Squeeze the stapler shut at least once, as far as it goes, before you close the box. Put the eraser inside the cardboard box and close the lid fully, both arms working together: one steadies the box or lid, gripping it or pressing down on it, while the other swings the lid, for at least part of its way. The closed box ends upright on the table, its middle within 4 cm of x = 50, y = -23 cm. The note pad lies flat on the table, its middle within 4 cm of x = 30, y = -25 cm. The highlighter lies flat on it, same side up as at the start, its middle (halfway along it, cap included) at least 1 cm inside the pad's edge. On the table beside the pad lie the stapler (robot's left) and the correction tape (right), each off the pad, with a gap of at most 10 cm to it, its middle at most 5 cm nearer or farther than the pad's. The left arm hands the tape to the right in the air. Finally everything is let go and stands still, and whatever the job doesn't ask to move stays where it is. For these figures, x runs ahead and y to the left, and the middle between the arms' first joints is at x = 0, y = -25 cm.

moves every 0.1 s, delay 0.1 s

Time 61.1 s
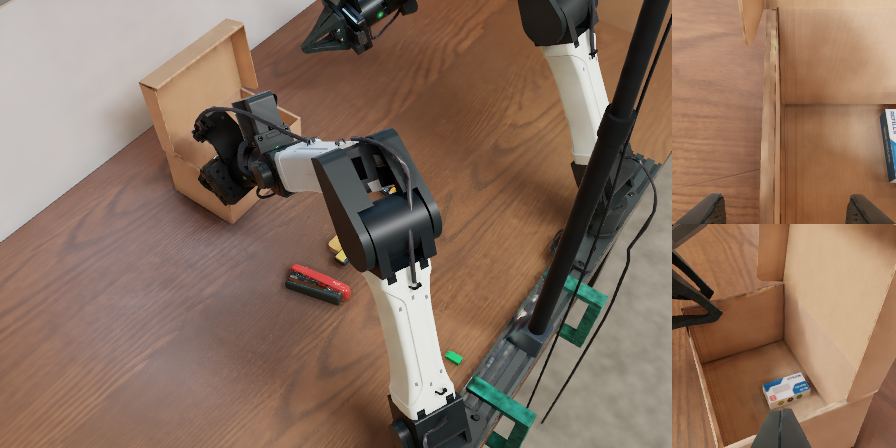C551 R484690496417529453451501587000 L447716451439562549562500578045

hold
hold
hold
L500501500499501500460
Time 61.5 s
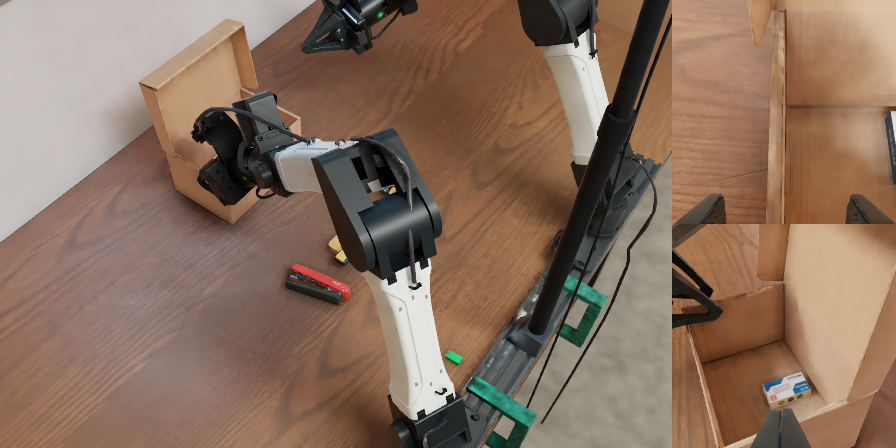C551 R484690496417529453451501587000 L447716450438562548561500579045

L499500499499501500460
L499499499500501500478
L499499500500501500495
L500496500
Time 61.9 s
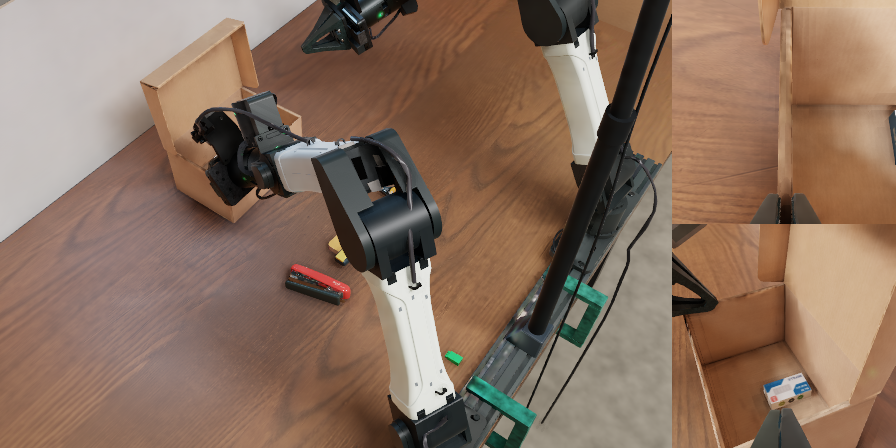C551 R484690496417529453451501587000 L446716450438562548561500579005

L499493500
L497491499500508500496
L494488498500515500496
L492488497500522500496
L494489498500527501496
